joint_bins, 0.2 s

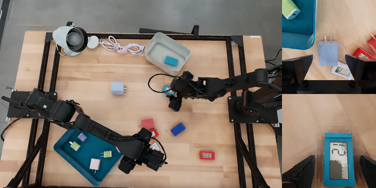R joints -6 90 31 4 9 13, 74 -132 20, 24 54 -81, 92 -40 0, 54. L joints -24 140 122 -70 0 6, -201 24 37, 0 -2 -100, 86 -51 1, 73. Camera -229 -3 999, 28 1 -96, 2 -100 -1

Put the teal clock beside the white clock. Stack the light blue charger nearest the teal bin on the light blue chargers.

128 129 127 130 128 128 171 128 129 127 130 128 128 236
